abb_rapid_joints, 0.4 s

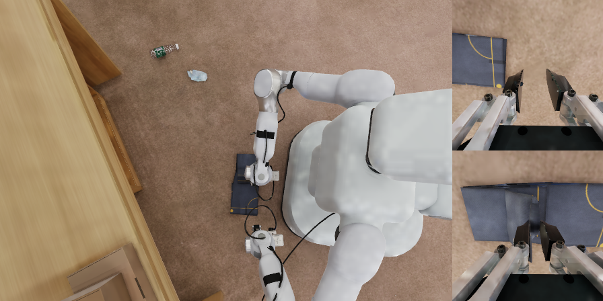R joints -3 77 -80 93 -41 4 -69, 246 42 103, 0 0 -100, -14 99 0, 12. L joints -23 -16 106 -122 46 -11 46, 195 298 167, -1 1 -100, -21 98 1, 31. Camera 363 163 1441, 3 -17 -98, -98 -19 0
T_ROB_R: MoveAbsJ [-3.2,77.1,-80.1,92.7,-41.3,3.9,-69.0], vmax, fine, tool0;
T_ROB_R: g_MoveTo 11.7;
T_ROB_L: MoveAbsJ [-22.8,-15.6,106.5,-121.7,46.3,-11.3,46.3], vmax, fine, tool0;
T_ROB_L: g_MoveTo 31.3;

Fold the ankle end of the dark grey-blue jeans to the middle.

T_ROB_R: MoveAbsJ [-4.7,78.7,-80.6,89.6,-42.1,3.8,-67.7], vmax, fine, tool0;
T_ROB_R: g_MoveTo 0.0;
T_ROB_L: g_MoveTo 32.3;
